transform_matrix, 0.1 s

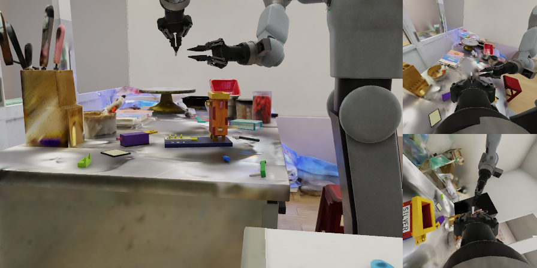R 486 -36 276, 80 60 -1, 20 -25 95, 19. L 521 15 288, 16 -78 -60, -95 -30 13, 5. Camera 256 1110 236, 17 -97 -18, -99 -17 0
right matrix: -0.565 0.196 0.802 0.486 0.761 -0.253 0.597 -0.036 0.320 0.947 -0.006 0.276; gripper: 0.019
left matrix: 0.282 -0.945 0.164 0.521 -0.550 -0.299 -0.780 0.015 0.786 0.130 -0.604 0.288; gripper: 0.005

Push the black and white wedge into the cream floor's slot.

right matrix: -0.560 0.196 0.805 0.483 0.764 -0.255 0.593 -0.040 0.322 0.947 -0.007 0.276; gripper: 0.020
left gripper: 0.000
